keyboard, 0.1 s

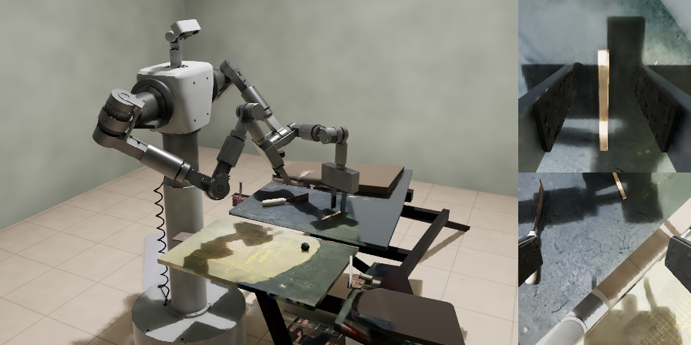R 94 685 1824, 48 87 15, 30 0 -95, 94. L 327 842 1887, 0 100 -1, 63 -1 -78, 43. Camera 876, 0 34 94, 100 0 0

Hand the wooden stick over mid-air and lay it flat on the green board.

R> x1 L> f4 x2
